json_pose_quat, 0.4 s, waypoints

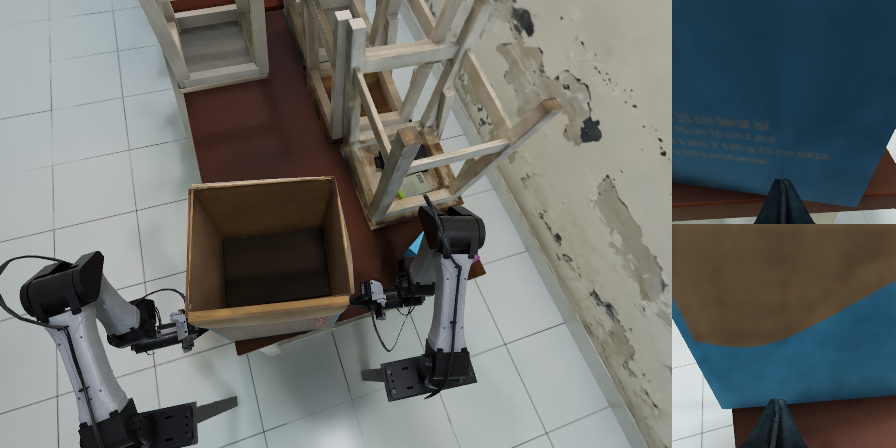R 206 -183 73, 9 94 -33, 99 -12 -5, 0. L 219 185 50, 11 -95 -30, -99 -12 1, 0. Camera 46 -36 1065, 37 -14 -92, -18 -98 7
{"right": {"position": [0.206, -0.183, 0.073], "rotation": [0.398, -0.620, -0.532, -0.418], "gripper": 0.000}, "left": {"position": [0.219, 0.185, 0.050], "rotation": [0.398, 0.605, -0.532, 0.439], "gripper": 0.000}}

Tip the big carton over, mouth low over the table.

{"right": {"position": [0.202, -0.174, 0.055], "rotation": [0.408, -0.593, -0.548, -0.427]}, "left": {"position": [0.220, 0.185, 0.050], "rotation": [0.396, 0.604, -0.534, 0.440]}}
